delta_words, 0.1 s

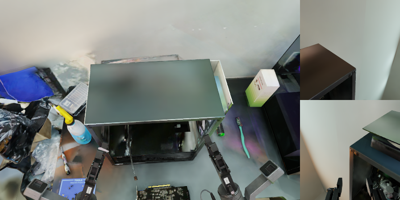R 155 505 163, -42 -62 66, -4 75 66, 45. L -123 509 146, 33 -61 72, 3 -75 -66, 44. Camera 878, 0 86 50, 100 0 0

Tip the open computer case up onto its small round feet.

R right 0 open 1 L left 2 up 1 away 1 tipaway 0 open 1
